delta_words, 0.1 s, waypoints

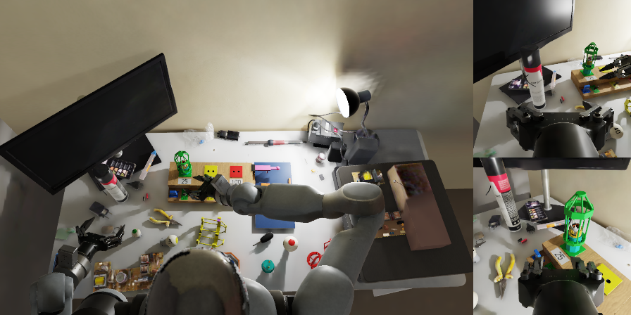R -150 1213 491, -68 60 42, 55 3 84, 56. L -389 1112 318, 18 56 81, 97 3 -24, 102. Camera 1305, 2 90 44, 100 -2 0

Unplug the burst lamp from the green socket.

R right 13 up 4 away 10 tipaway 5 cw 6 tipleft 5 open 2
